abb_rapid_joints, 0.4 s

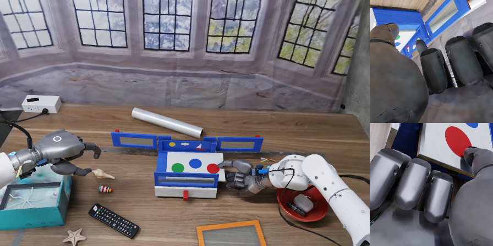R joints -21 -39 -38 -71 96 -51 -16, 634 -110 72, 36 93 -5, 6 3 100, 8, tips -41 -153 232, -40 -168 231, -17 -140 136, 2 -141 135, 18 -144 125. L joints 52 64 4 -86 31 -47 -5, 537 280 201, 28 -30 -91, 87 -33 37, 31, tips -61 144 228, -59 184 227, -28 144 137, -6 148 132, 11 151 128. Camera -40 31 918, 72 -2 -69, 0 -100 3
T_ROB_R: MoveAbsJ [-20.7,-39.0,-38.3,-70.7,96.3,-51.0,-15.6], vmax, fine, tool0;
T_ROB_R: g_MoveTo 7.6;
T_ROB_R: Set_thumb [-41.4,-152.5,231.8];
T_ROB_R: Set_index [-40.4,-167.8,230.7];
T_ROB_R: Set_middle [-16.7,-140.1,135.6];
T_ROB_R: Set_ring [2.2,-140.6,134.7];
T_ROB_R: Set_little [18.1,-144.3,124.7];
T_ROB_L: MoveAbsJ [52.1,64.2,4.1,-86.2,30.7,-47.2,-4.7], vmax, fine, tool0;
T_ROB_L: g_MoveTo 30.7;
T_ROB_L: Set_thumb [-60.5,144.0,227.6];
T_ROB_L: Set_index [-58.7,183.5,227.1];
T_ROB_L: Set_middle [-27.6,143.8,136.6];
T_ROB_L: Set_ring [-6.2,147.7,132.5];
T_ROB_L: Set_little [11.4,151.5,127.8];

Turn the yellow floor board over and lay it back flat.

T_ROB_R: MoveAbsJ [-20.4,-38.8,-38.4,-70.5,96.4,-51.1,-16.0], vmax, fine, tool0;
T_ROB_R: g_MoveTo 23.2;
T_ROB_R: Set_thumb [-45.8,-145.3,234.9];
T_ROB_R: Set_index [-42.7,-174.5,233.5];
T_ROB_L: g_MoveTo 32.5;
T_ROB_L: Set_thumb [-60.4,144.2,227.6];
T_ROB_L: Set_index [-58.6,183.1,227.0];
T_ROB_L: Set_middle [-27.6,143.8,136.7];
T_ROB_L: Set_little [11.3,151.6,127.7];
